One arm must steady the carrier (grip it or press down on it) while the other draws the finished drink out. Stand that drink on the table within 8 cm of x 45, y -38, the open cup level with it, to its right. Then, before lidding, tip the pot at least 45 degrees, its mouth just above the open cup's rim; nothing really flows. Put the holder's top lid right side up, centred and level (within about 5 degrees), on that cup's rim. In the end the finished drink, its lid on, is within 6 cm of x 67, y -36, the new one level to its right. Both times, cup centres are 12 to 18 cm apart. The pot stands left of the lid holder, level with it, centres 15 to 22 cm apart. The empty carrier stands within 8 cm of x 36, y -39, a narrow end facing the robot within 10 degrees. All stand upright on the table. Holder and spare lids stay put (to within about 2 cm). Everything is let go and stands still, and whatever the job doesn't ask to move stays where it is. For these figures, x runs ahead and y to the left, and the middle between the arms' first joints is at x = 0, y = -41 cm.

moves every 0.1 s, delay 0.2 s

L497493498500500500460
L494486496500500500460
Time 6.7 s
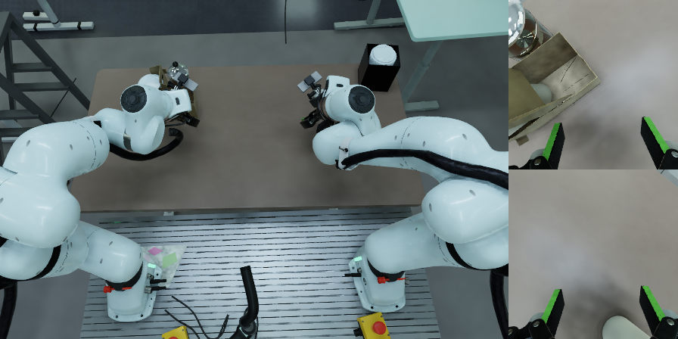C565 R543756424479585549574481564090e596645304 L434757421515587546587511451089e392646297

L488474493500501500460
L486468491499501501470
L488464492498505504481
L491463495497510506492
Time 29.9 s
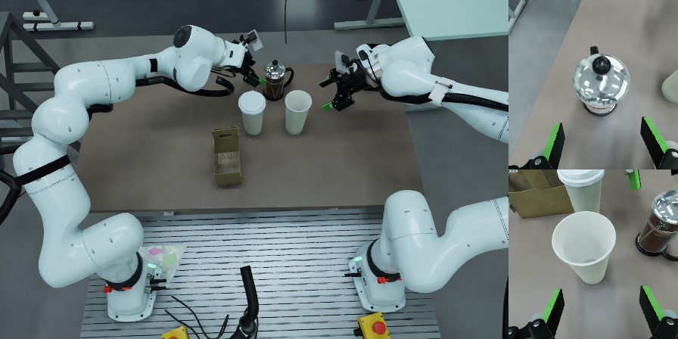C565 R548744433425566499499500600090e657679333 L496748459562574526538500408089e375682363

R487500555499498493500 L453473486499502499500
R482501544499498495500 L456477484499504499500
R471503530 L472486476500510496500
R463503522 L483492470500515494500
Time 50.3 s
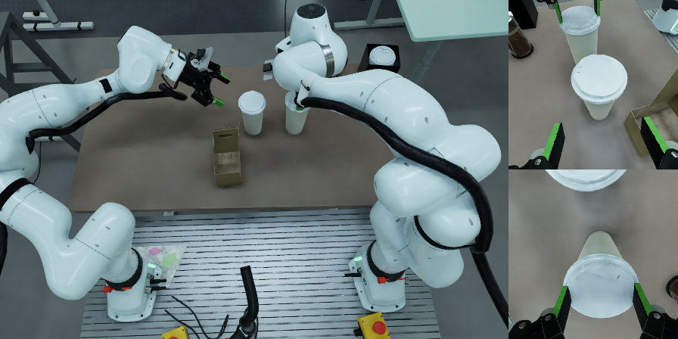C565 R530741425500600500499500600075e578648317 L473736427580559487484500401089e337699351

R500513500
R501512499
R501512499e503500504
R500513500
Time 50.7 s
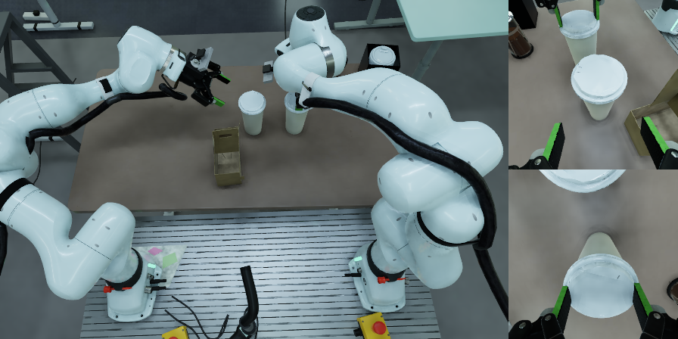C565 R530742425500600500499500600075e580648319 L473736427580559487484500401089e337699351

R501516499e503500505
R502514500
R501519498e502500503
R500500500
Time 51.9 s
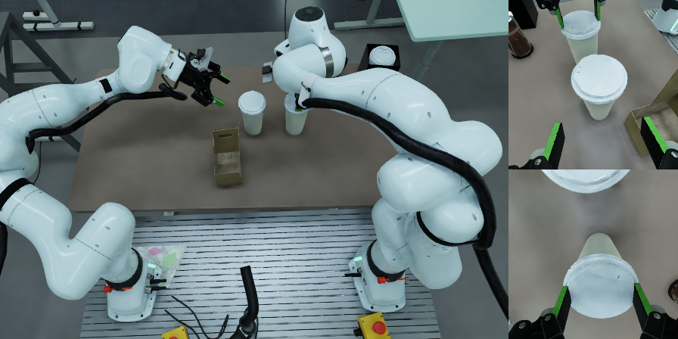C565 R529743425501600499499501600075e579648319 L473736427580559487484500401089e337699351

hold
R500500500500500500515
R500500500500500500515
R500497500500500500515
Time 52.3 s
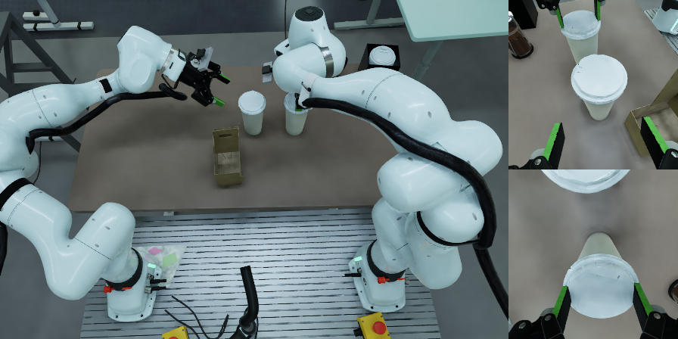C565 R529743425501600499499501600075e580648319 L473736427580559487484500401089e337699351

R500495500500500500508
R501491500500500503500
R503489499500500506500
R507489499501500513500 L501501499
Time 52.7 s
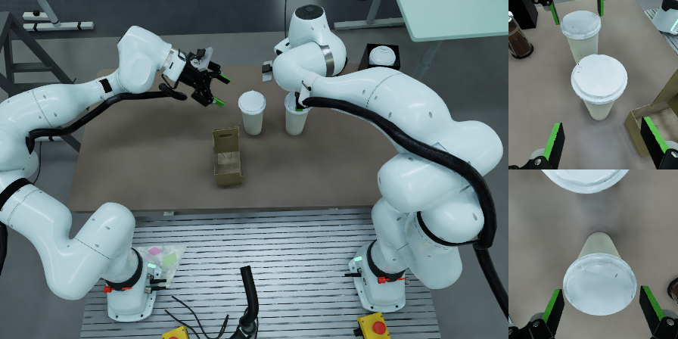C565 R529741425500600499499501600090e579648318 L473736427580559487484500401089e337699351

R509492499501500518500 L502502499
R511497499502500523500 L505504499
R511500499502500526500 L506505498
R513500500502500527500 L508506498
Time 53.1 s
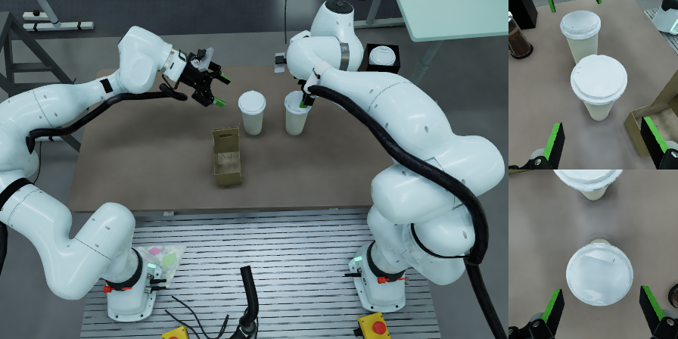C565 R532737425479598498499502600090e577648312 L474737426580559487484500401089e337699351

R512499499502500526500 L508507497
R511498499502500526500 L508507498
R511498499502500526500 L508507498
R510503500502500523500 L506505499
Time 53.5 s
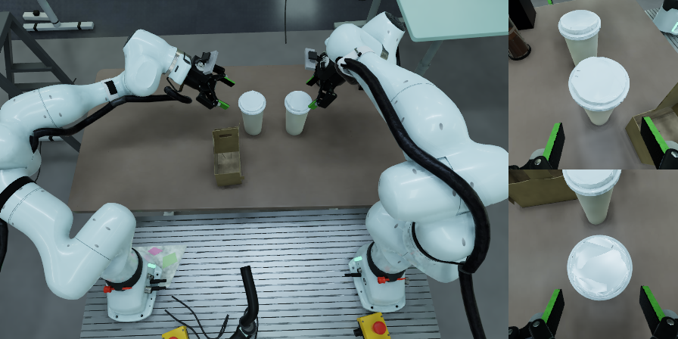C565 R537737425444583498499502600090e581647311 L477739426580559487483500401089e339700353

R508507501502500519500 L505504499
R504510501502500512500 L502502499
R501510500501500506500
R499505501
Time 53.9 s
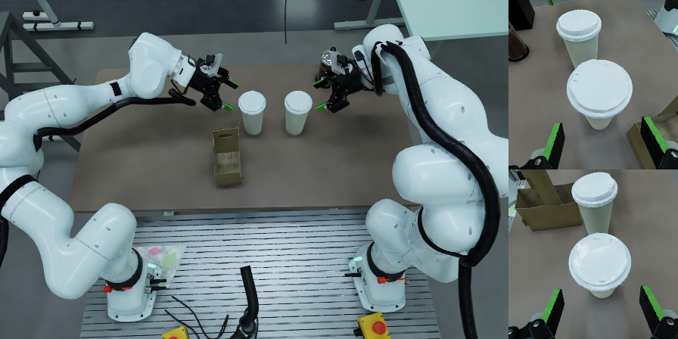C565 R541740425421562498499501600090e588646317 L480741425580559487483500401089e340700354

R499501502
R500498502
hold
hold
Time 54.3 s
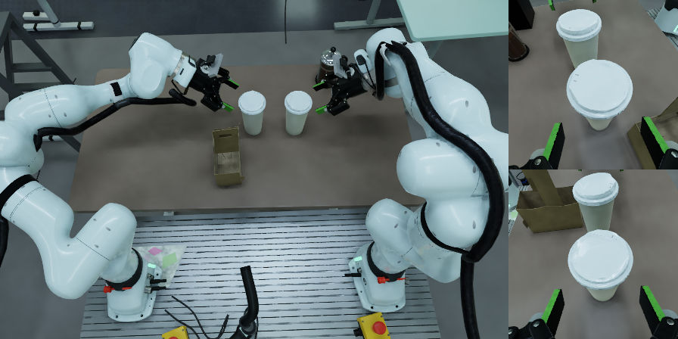C565 R541742425419559498498501600090e590647319 L480741425580559487484500401089e340700354

hold
hold
hold
hold
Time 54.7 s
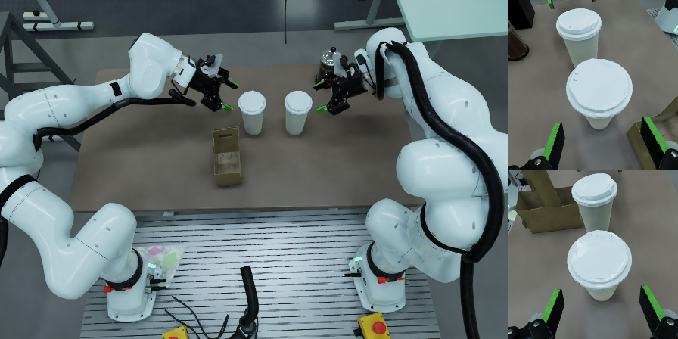C565 R541741425419559498499501600090e590647319 L480741425580559487484500401089e340700354

R496504500 L504503499
R492507500 L509507498
R484513501 L517512497
R480516502 L522515497
R479518502 L523516497
R480517502 L522516497
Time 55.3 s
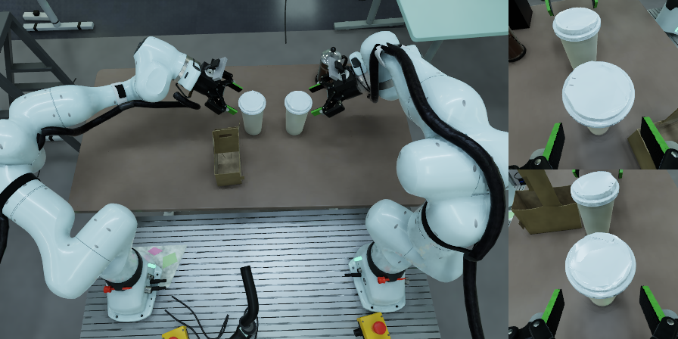C565 R537745424419559498499501600090e590647320 L484745424580559487484500401089e342700356

R484512502 L517513498
R488510501 L513510499
R495504501501500501460 L506504501500500500460
R498501501500500501460 L501501502500500500460
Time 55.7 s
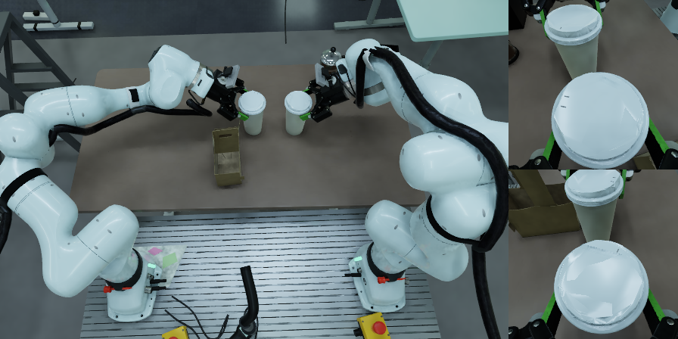C565 R529751424419559498499501600090e592647324 L492751422580559487484500401089e347701360

R500499501500500500460 L500500502500500500460
R500500501500500500460 L500500500500501500460
R500500500500500500460 L500500500500501500460
R500500500500500500460 L500500500500500500460
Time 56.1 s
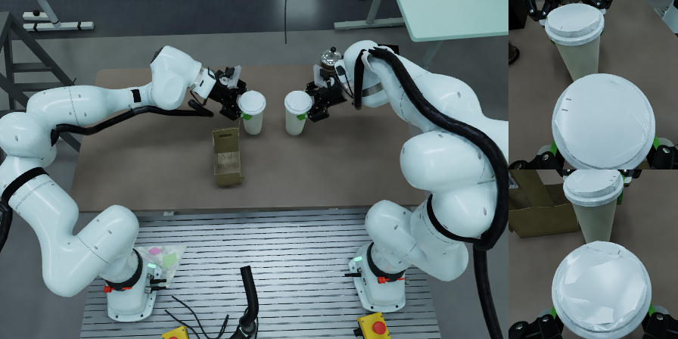C565 R528752425419559499499500600078e592647325 L493751423580559487484500401080e348701361

hold
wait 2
R499495503 L500496503
R498490505 L499491505
R495487514500503500490 L496488515500498500490
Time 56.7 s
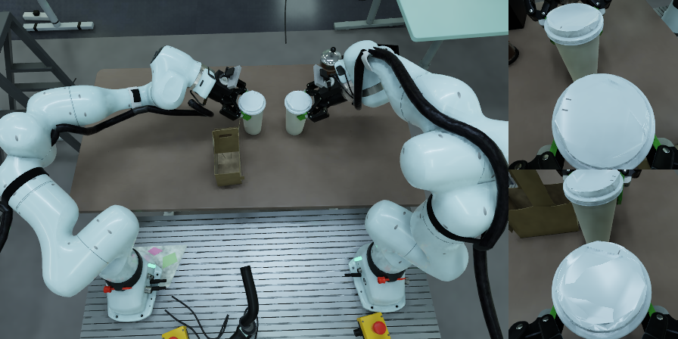C565 R528752425419559499499500600078e592648325 L493751423580559487484500401080e348701361

R493489521499505500490 L492488523499496500490
R489494534500508500490 L488494534499494501490
R486499542500510500490 L487498539500493501490
R485502545500511500490 L487501544500493500490
